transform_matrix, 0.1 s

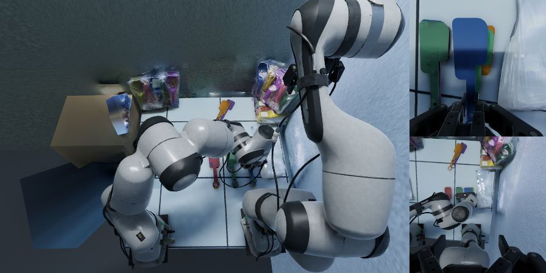R 271 -321 614, 0 0 -100, 0 -100 0, 90. L 245 -245 53, -3 2 -100, 8 -100 -2, 15. Camera -171 4 1183, 48 -2 -88, -7 -100 -1
right matrix: 1.000 0.003 -0.003 0.271 0.003 -1.000 0.004 -0.321 -0.003 -0.004 -1.000 0.614; gripper: 0.090
left matrix: 0.996 0.080 -0.031 0.245 0.080 -0.997 0.021 -0.245 -0.029 -0.024 -0.999 0.053; gripper: 0.015

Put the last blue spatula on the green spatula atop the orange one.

right matrix: 1.000 0.002 -0.003 0.271 0.002 -1.000 0.003 -0.320 -0.003 -0.003 -1.000 0.614
left matrix: 1.000 0.007 -0.027 0.243 0.007 -1.000 0.007 -0.251 -0.027 -0.007 -1.000 0.036; gripper: 0.000
